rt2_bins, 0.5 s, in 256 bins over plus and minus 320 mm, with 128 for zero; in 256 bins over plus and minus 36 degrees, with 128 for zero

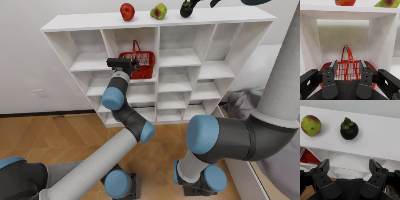R 514 -165 1108, 66 10 -74, 16 -99 1, 79. L 494 154 902, 99 -15 -5, -15 -99 -1, 45. Camera -63 66 1252, 63 -1 -78, -5 -100 -3

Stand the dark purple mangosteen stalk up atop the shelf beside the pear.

0 128 128 128 128 128 128 18 128 128 128 127 128 127 119
